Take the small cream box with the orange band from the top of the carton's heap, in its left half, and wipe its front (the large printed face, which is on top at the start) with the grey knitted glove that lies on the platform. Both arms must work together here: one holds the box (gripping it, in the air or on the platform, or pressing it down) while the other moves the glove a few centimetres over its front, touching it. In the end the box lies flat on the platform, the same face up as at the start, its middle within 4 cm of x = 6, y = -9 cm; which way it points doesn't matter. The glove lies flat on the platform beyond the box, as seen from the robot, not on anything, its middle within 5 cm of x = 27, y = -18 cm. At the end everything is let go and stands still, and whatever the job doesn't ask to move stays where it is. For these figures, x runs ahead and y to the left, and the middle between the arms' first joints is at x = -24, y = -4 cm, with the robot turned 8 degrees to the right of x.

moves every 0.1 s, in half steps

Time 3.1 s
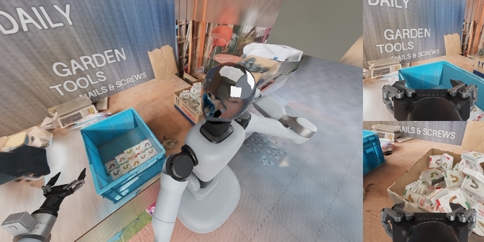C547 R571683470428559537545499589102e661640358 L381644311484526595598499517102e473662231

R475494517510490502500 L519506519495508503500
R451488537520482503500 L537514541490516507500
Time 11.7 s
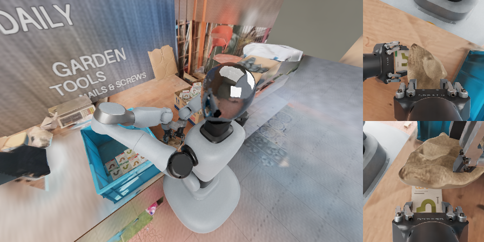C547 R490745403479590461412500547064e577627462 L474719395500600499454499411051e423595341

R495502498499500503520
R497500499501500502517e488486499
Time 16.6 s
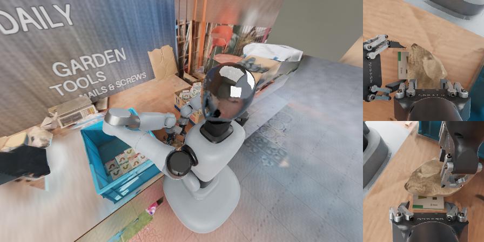C547 R493745408480589460411500546084e580624461 L477736400500600499453499412051e422611351

R496500509501502502507 L471472517
R500470513 L462478540
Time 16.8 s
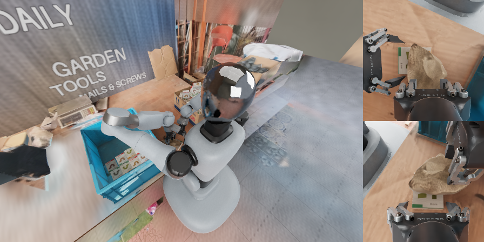C547 R493745409480589460411500546087e580624461 L475734401500600498453499412051e422610350

R506438520 L454486560
R531416538 L442492589
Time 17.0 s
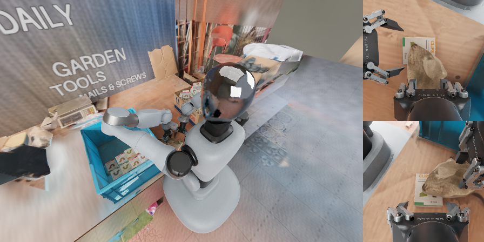C547 R496738411480589460411501546087e586620460 L470733408500600499453499412051e423610351

R553408558 L440492606
R570412570 L454498623
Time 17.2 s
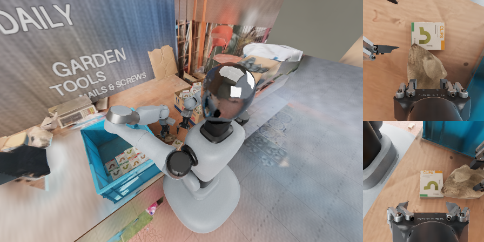C547 R502729417480589460411501546087e597615458 L465732419500600498453499412051e425612355

R575418571 L472504627e532546562
R564436562 L493510625e538556568
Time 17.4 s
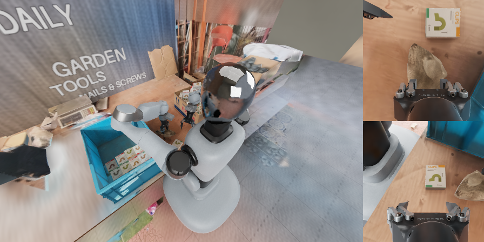C547 R510721423480589460411501546087e608613454 L463733431499600498453498412051e429616362

R549448551 L502512621
R525472526 L504518595
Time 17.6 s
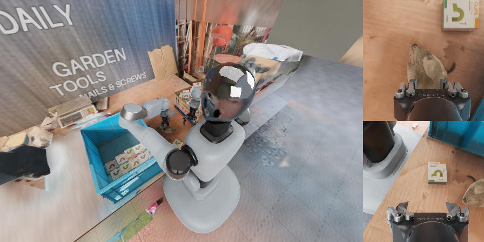C547 R515717427479589460412500547087e614613451 L464735442500600499453499412051e433621369

R504490512 L497524569
L494530541e518546522
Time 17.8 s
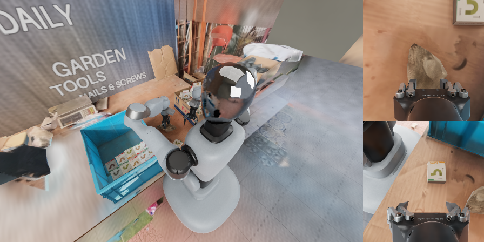C547 R515717428479589460412500547087e615613451 L464738448499600499453499412051e437625373

L494532528e511546512
L498532517
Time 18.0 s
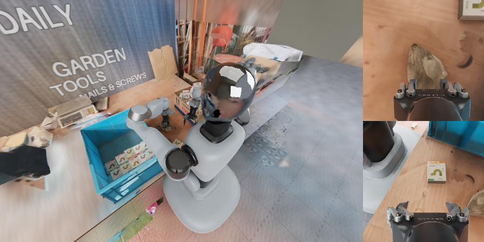C547 R515717428479589460412500547087e615613451 L463741450499600499454499411051e438629374

L498530513
L497516506
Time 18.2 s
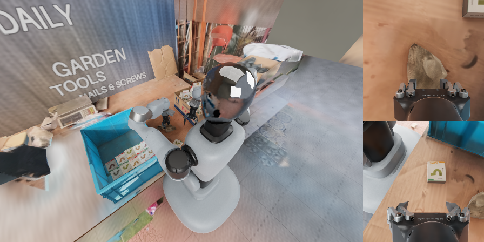C547 R515716428479589461412500547087e615613451 L464744452500600499454499411051e439631375

L496506502
L496498502
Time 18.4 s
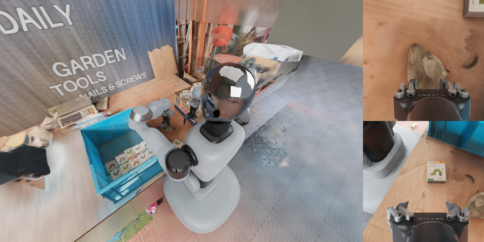C547 R515716428479589461412500547087e615613451 L463744452500600499454499411051e439632375

L496498502
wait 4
L497500499500500500540
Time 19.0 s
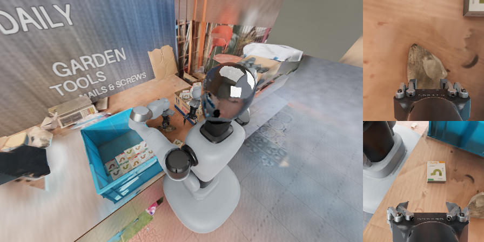C547 R515716428479589461412500547087e615613451 L463744452500600499454499411053e439632375

L499498498500500500540
L499498498500500500540
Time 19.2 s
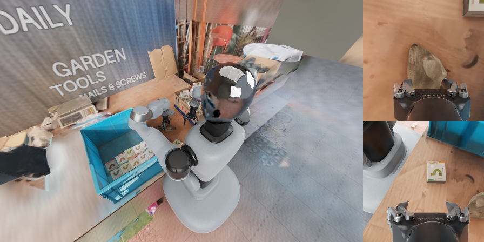C547 R515716428479589461412500547087e615613451 L463744452500600499454499411081e439631375

L497498499500500500523
L497472499500500500510
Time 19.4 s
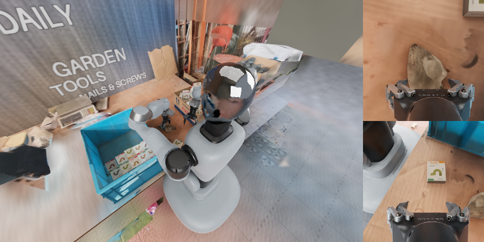C547 R515716428479589461412500547087e615613451 L463743451500600499454499411096e439631375

L499444498
L503414494510500493500
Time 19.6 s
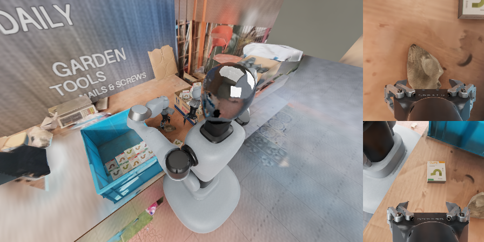C547 R515716428479589461412500547087e615613451 L463737451500600500454500411098e436627372

L506400486518500486500
L504410478519500484500e431468419
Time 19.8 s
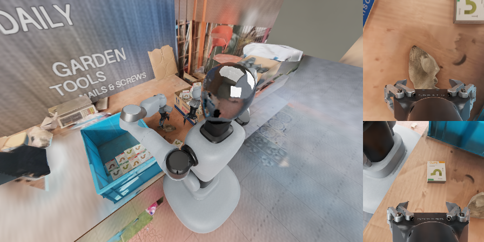C547 R515716428479589461412500547087e615613451 L462728449505600506455508411098e430622365

L512426476518502482500e441484420
L512462485510502488500
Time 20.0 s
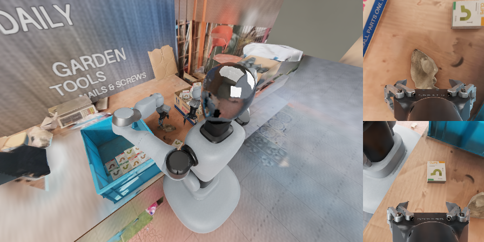C547 R515716428479589461412500547087e615613451 L463723447510599511455514412098e425621359

L507486496
L510496502
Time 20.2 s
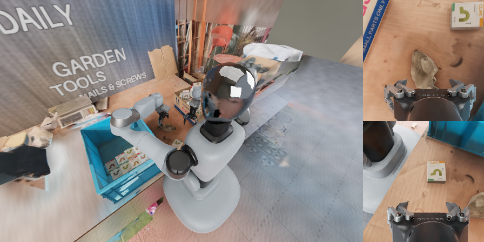C547 R515716428479589461412500547087e615613451 L462721447511599512455515412098e424621358

L507498501
L507498501
L507498501
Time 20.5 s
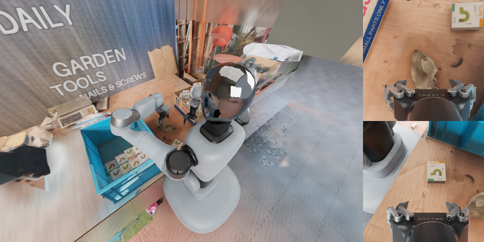C547 R515716428479589461412499547087e615613451 L463721447511599512455515412098e424621358

L505498502
L504500500
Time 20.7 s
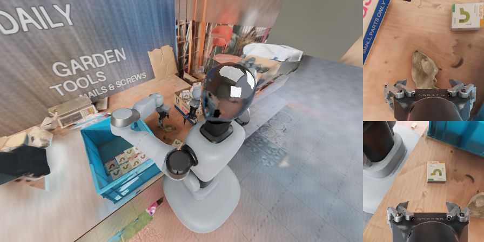C547 R515716428479589461412499547087e615613451 L463721447511599512455516412098e424621358

hold
hold
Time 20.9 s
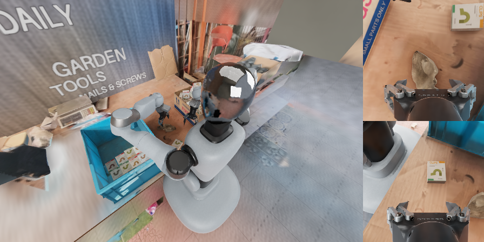C547 R515716428479589461412499547087e615613451 L463721447511599512455516412098e424621358

hold
hold
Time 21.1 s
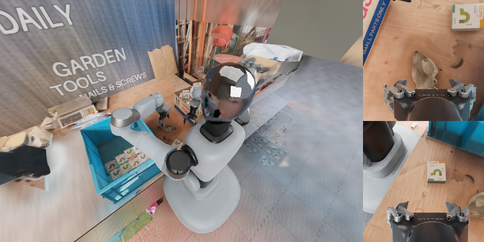C547 R515716428479589461412499547087e615613451 L463721447511599512455516412098e424621358

hold
hold
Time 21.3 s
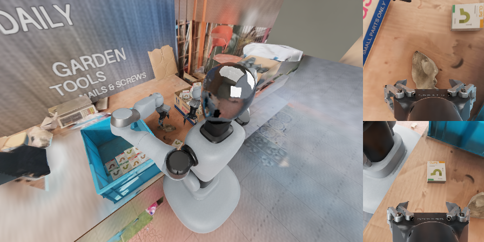C547 R515716428479589461412499547087e615613451 L464721447511599512455516412098e424621358

hold
hold
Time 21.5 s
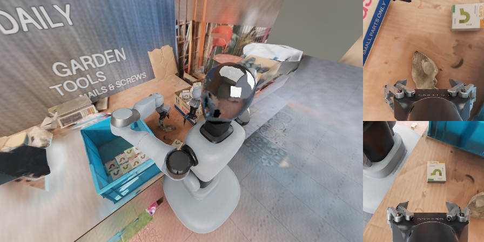C547 R515716428479589461412499547087e615613451 L464721447511599512455516412098e424621358

hold
hold
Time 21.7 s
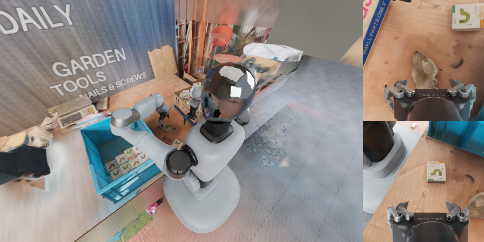C547 R515716428479589461412499547087e615613451 L464721447511599512455516412098e424621358

hold
hold
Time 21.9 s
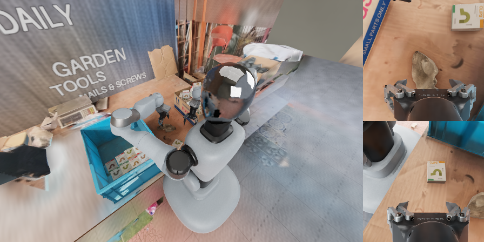C547 R515716428479589461412499547087e615613451 L464721447511599512455516412098e424621358

done
